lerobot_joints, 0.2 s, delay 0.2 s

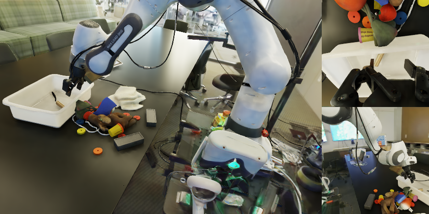R joints -11 43 9 -99 -24 162 17, 748 -22 141, 35 -5 -94, 4 100 -4, 64. Camera 182 641 604, 17 -83 -52, -95 -28 14
{"j1.pos": -10.7, "j2.pos": 43.1, "j3.pos": 8.8, "j4.pos": -99.2, "j5.pos": -23.6, "j6.pos": 161.5, "j7.pos": 16.8, "grip.pos": 77}

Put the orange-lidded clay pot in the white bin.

{"j1.pos": -11.1, "j2.pos": 32.8, "j3.pos": 6.9, "j4.pos": -118.1, "j5.pos": -29.6, "j6.pos": 172.3, "j7.pos": 14.5, "grip.pos": 76}
